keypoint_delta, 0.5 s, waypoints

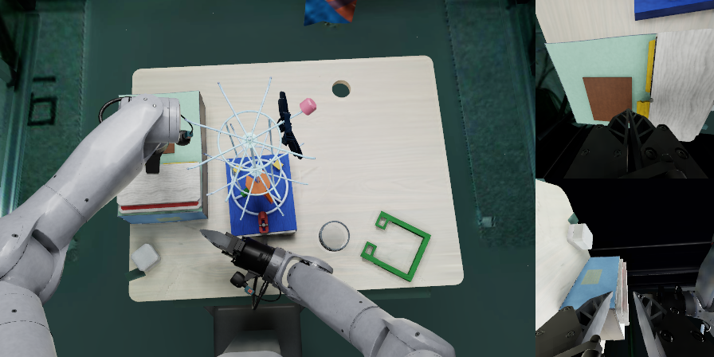R -135 1034 125, -91 0 42, 3 -100 6, 30. L -257 997 312, -23 97 13, 3 14 -99, 0. Camera 1163, 0 97 23, 100 0 0

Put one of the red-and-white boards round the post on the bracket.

R493500508498496498497505495 L500504502498499499498499499
